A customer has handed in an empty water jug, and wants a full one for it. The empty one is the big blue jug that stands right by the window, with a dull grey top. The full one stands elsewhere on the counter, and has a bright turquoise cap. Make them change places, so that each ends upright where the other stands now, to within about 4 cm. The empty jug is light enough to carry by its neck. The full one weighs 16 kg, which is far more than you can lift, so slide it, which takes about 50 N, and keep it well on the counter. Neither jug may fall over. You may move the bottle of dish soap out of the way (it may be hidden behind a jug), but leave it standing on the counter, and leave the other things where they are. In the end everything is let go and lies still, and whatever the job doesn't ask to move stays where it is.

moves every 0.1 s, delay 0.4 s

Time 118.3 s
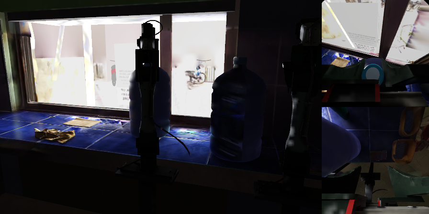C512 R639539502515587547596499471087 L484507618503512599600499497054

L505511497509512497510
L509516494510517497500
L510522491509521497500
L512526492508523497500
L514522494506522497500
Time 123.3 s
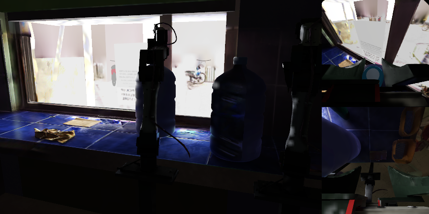C512 R639539502515587547596499471087 L488502621468486594595499533054

hold
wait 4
L503501500500506500517
L505503499500511500517
L507506499500518501515
L510507497501524501500
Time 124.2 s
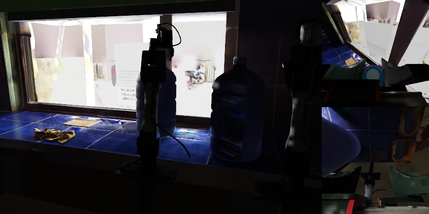C512 R639539502515587547596499471087 L487502620458485590591499542053

L510502496502527500500
L511501496502529500500
L513501496503530500500
L514503495502530500500
L515505495501530500500
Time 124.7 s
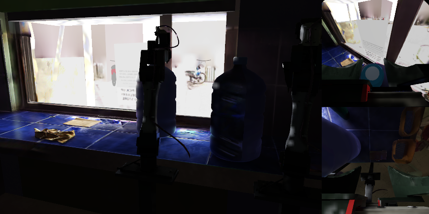C512 R639539502515587547596499471087 L489506621471487595596500529069

L516507494501531501500
L516509493501531501500
L515511492500530501500
L518511492500531500500
L518511493499531500500
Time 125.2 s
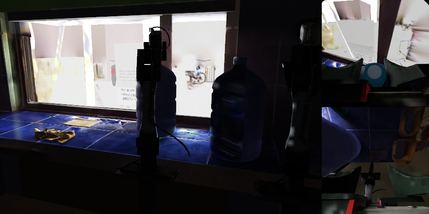C512 R639539502515587547596499471087 L492507621503484599600498496069

L518513494498529500500
L517509494498527500500
L513501494500520500460
L510496492501513501460
L500496495501505501460
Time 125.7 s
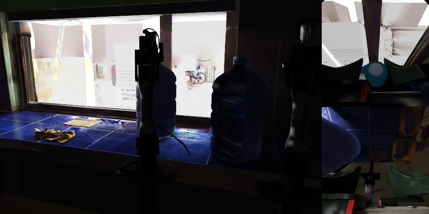C512 R639539502515587547596499471087 L495508620535482592593498464070

L498495496501504501460
L498495496501504501460
L490494499502500500490
L484494502502495500490
L479493504502493499490
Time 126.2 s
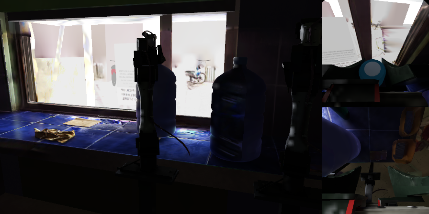C512 R639539502515587547596499471087 L499511620550483585586496449054

L480493503502493500490
L477493504503491499490
L473492505503490499490
L471493506503488499490
L468492507503487499490
L465492508503485499490
L462492509503484499490
L461492509503483499490
L462492509503483499490
L462491509503483499490
L462491509503483499490
L462491509503483499490
L462491509503483499490
L462491509503483499490
L462492509503483499490
L462491509503483499490
L476497508502489500490
L492502511502494500490
L500505513501497500490
L500511524502493501490
L500515533502490501490
L498518544502487501490
L498521551501485502490
L499520556499485502490
L501520558498485503490
L504520559497485503490
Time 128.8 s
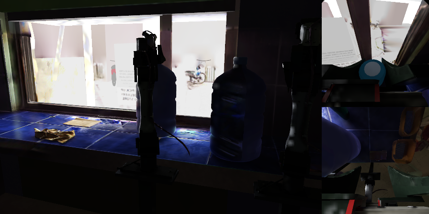C512 R639539502515587547596499471087 L499510621551483584585497447054

L506520559497486504490
L507520554498483504490
L508520549500481503490
L510519540502477503490
L509518534503473502490
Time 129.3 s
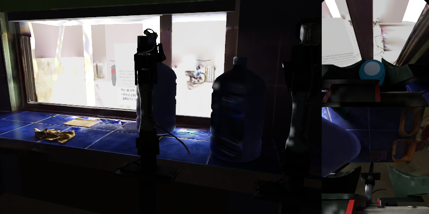C512 R639539502515587547596499471087 L501509631553488584585496447054

L507519530502471500490
L511519528502470500490
L515519523501471500490
L527517528503467500490
L532516534505461500490
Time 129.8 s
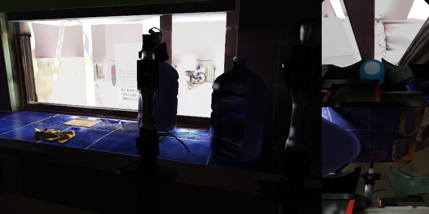C512 R639539502515587547596499471087 L504509638546491588589497454054

L527518535505455499490
L543521526502464499490
L549521530503460499490
L551519541506452499490
L553515559511442499490
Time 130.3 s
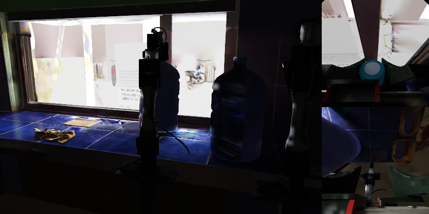C512 R639539502515587547596499471087 L504508639535492593594497465054

L557509583518429500490
L557503609524418500460
L552501618525411500460
L553499623526410501460
L543503619521411498490
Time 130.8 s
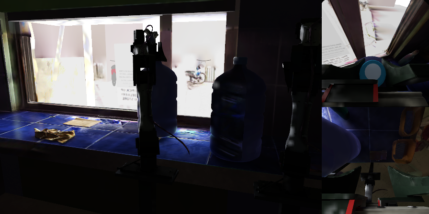C512 R639539502515587547596499471087 L502513618568509573573488433056

L550503623521413498490
L543505616519415497490
L541511598516424496460
L538517578513435496460
L546516582514436496460
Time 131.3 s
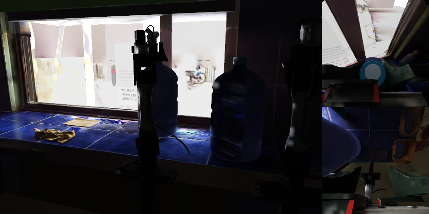C512 R639539502515587547596499471087 L503511621564505576577493436055

L547511604519427496490
L548507625524418497460
L500500500500500500460
L500500500500500500460
L492501498497497499490
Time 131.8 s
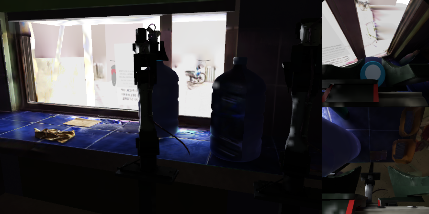C512 R639539502515587547596499471087 L504511619565508576576492436055

L492500498497498499490
L494500498497498499490
L494500498498498498490
L494500498498498498490
L494500498498498498490
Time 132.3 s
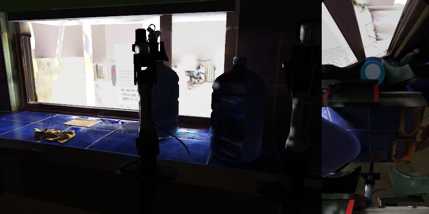C512 R639539502515587547596499471087 L504511618567508574574494433055

L494500498498498498490
L492499498501495497515
L490499498504491496515
L488499499506487494513
L492495497509484494500
L492493498510482494500
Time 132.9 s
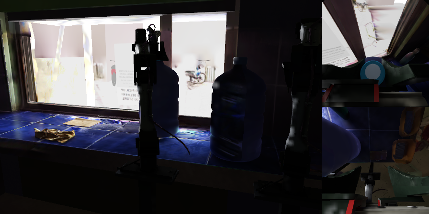C512 R639539502515587547596499471087 L504511618567508574574494433055

L492494499510480493500
L493494501510481494500
L495494503509482494500
L496495503506487497460
L497496501503491499460
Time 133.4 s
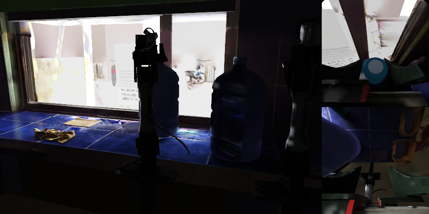C512 R639539502515587547596499471087 L501511618556493583583495444069

L491497503502491500460
L491497502502491500460
L491497502502491500460
L491497502502491500490
L492497502501491500490
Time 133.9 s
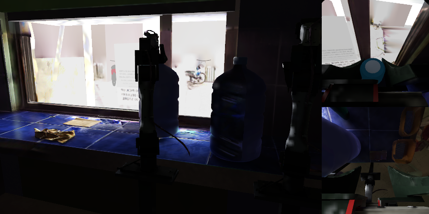C512 R639539502515587547596499471087 L501510619547483587587494452056

L492497502501492500490
L492497502501494500490
L493497501500496500490
L494497501500496500490
L494497501500497500490
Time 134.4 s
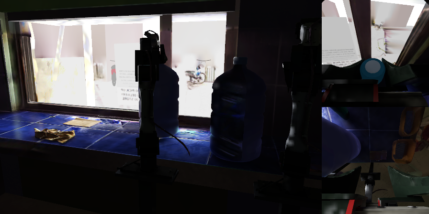C512 R639539502515587547596499471087 L501510619544482588589494455056

L494497501
L494497501
L495497500
L494500503501497500490
L494502506501495500490
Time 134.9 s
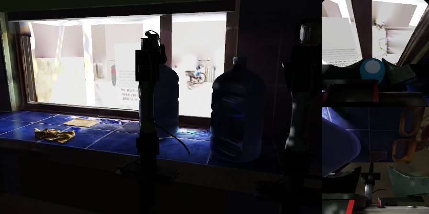C512 R639539502515587547596499471087 L501510619542482589590495457056

L494503510502494500490
L494504516503493500490
L495505520504492500490
L495506524504491500490
L495507526505490500490
L495507528506489500490
L496507530504490500490
L498505537504491500490
L500504542503492500490
L501504546503492500490
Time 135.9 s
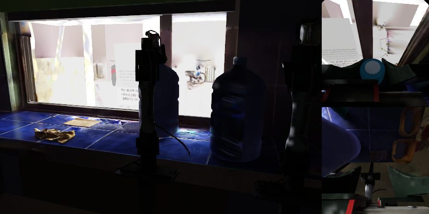C512 R639539502515587547596499471087 L501510619540482590591496459055

L502502549503493500490
L505501557504494500490
L507498562505494499490
L511496569503498500490
L512493574506498499490
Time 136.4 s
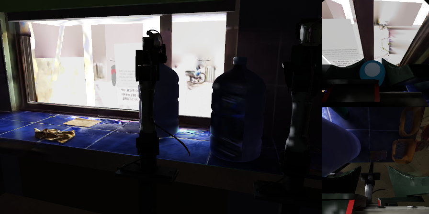C512 R639539502515587547596499471087 L501509621538483591592497461054

L516492579503502499490
L515493574506502499490
L517491581508503498490
L518487579511503497490
L518490578512504496490
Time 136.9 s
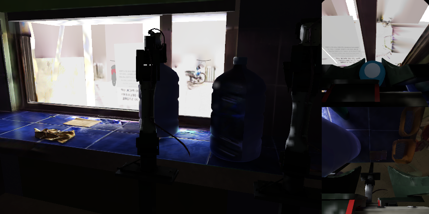C512 R639539502515587547596499471087 L500510621532488594595497468054

L521484584514506495490
L521480584517506495490
L523486584515508495490
L522485581518508494490
L525481585519510494490
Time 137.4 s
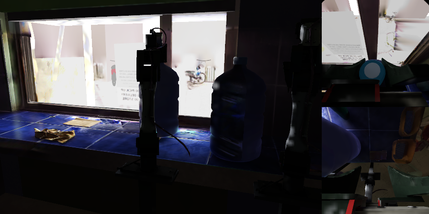C512 R639539502515587547596499471087 L500511623528496596596498472054

L524482577521509493490
L526482582521511493490
L530477593523514493490
L529481582522514493490
L530476586525515493490
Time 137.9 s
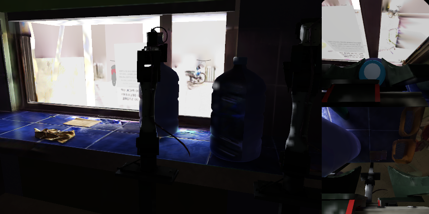C512 R639539502515587547596499471087 L499512624524502597597498476054

L500500500500500500490
L500500500500500500490
L504501504
L505501500
L505501501
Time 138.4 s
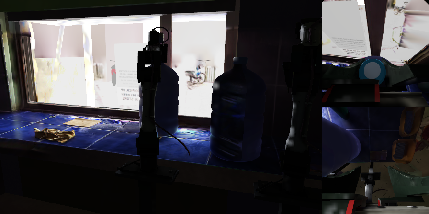C512 R639539502515587547596499471087 L498513625517506598599499483054

L505500502
L506500502
L506500503
L506500504
L507500505500503500490
L507500506500503500490
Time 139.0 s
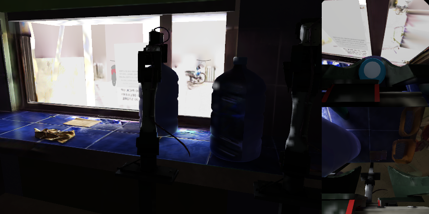C512 R639539502515587547596499471087 L498514626515507599599499485054

L507499506500503500490
L507499506501503500490
L507499506501503500490
L507499506501503500490
L509499505502508499516
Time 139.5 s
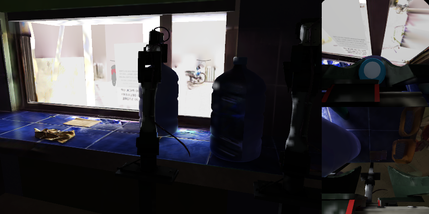C512 R639539502515587547596499471087 L498514626515508599599499485054

L511499504503513499516
L514498503504520498514
L524501500504529498500
L526501498504533498500
L526503496503535498500
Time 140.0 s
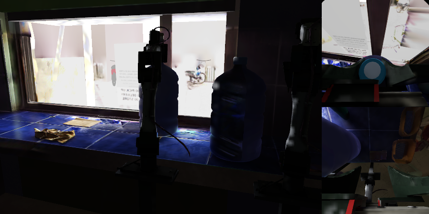C512 R639539502515587547596499471087 L497514626514509599599499486062

L526505496502535498500
L526505497502533499500
L523506497502526499460
L520507498501519499460
L510509502501512500460
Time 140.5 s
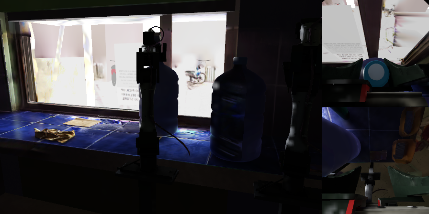C512 R639539502515587547596499471087 L498512627535503594594498465070

L509509503501510500460
L509509503501510500460
L509509503500510500490
L509509503500510500490
L509508503501510500490
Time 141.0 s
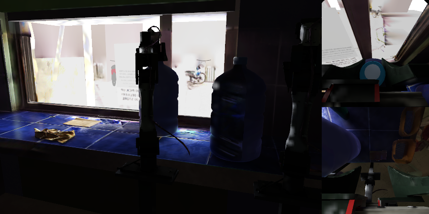C512 R639539502515587547596499471087 L502511626550501586586497450054

L509508503501510500490
L509508503501510500490
L509508503501510500490
L509508503501510500490
L509508503501510500490
L503501506503504500490
L498494510505497500490
L498494517506495500490
L498495523508493500490
L497495529509491500490
L496495533510489501490
L494496534511488501490
L493498534512487501490
L495498534512484500490
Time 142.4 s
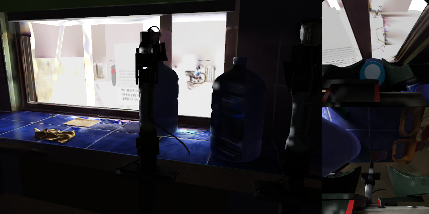C512 R639539502515587547596499471087 L502511626550501586586497450054

L497498535512481500490
L496498532510480499490
L496499529509480500490
L498498527509481500490
L502497526508483500490
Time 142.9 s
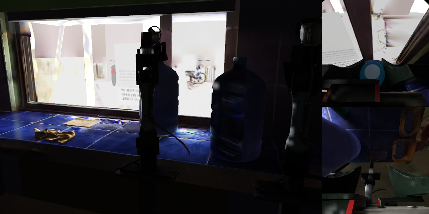C512 R639539502515587547596499471087 L503509629547497588588498453054

L506494527510484500490
L508489537513482499490
L510481553519478497490
L508485553515477496490
L517481558517477496490
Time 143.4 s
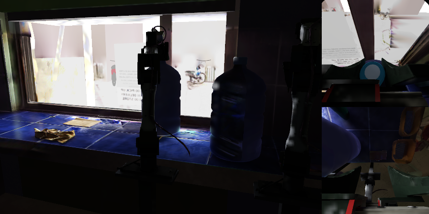C512 R639539502515587547596499471087 L504510628539501592592498461054

L518478560518475495490
L518482560517475494490
L524479564519474493490
L529474569522474493490
L527478562522476493490
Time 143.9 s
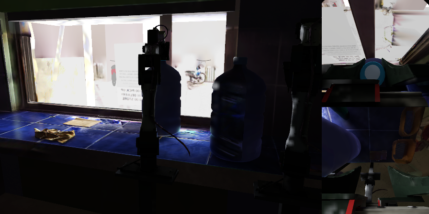C512 R639539502515587547596499471087 L504511629534506594594498466054

L530474570523476493490
L527478562522478493490
L531473573524478493490
L500500500500500500490
L500500500500500500490
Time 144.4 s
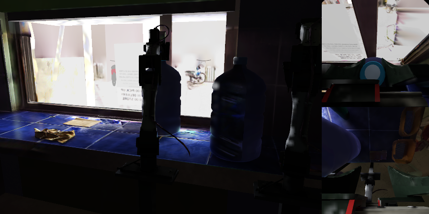C512 R639539502515587547596499471087 L504511630530508595595498470054

L500501498
L500502498
L500502498
L500502498
L500502498
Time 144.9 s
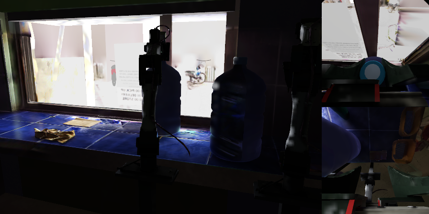C512 R639539502515587547596499471087 L503512630527509596596498473054

L500502498
L500502498
L500502498
L500502498
L500502498
L500502498499501500533
L500502498499501500533
L502502498499502500527
L517499496500509499500
L518499496500509499500
L518499496500509499500
L516499496500508500500
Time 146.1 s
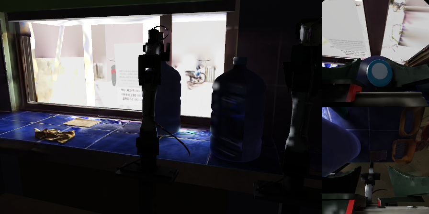C512 R639539502515587547596499471087 L498512631520510597598498480086

L512497483501507499500
L506496470503505499500
L498493459504502499500
L492487454505501498500
L486488454505500498500
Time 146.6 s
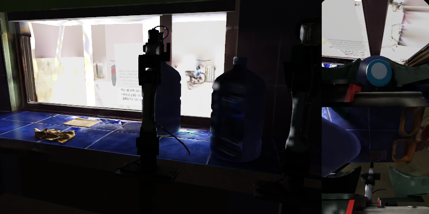C512 R639539502515587547596499471087 L499513630522510597598498478086

L490495469
L482503482
L473510490499502498500
L463513491499502498500
L477509492500503498500
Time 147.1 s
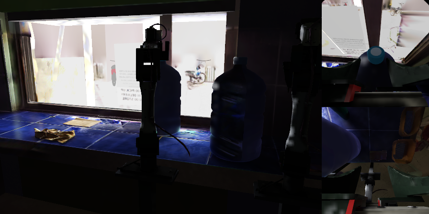C512 R639539502515587547596499471087 L496509615522504597597499478086

L481505497501505498500
L478504503501506499500
L469508508500506499500
L476510510499505499500
L480517516498507499460
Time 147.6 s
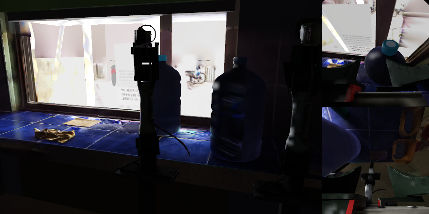C512 R639539502515587547596499471087 L483511611520503598598498480086

L480521520499509499460
L473523523500510499460
L481521518499508499460
L490528518498510499461
L497530519500512499481
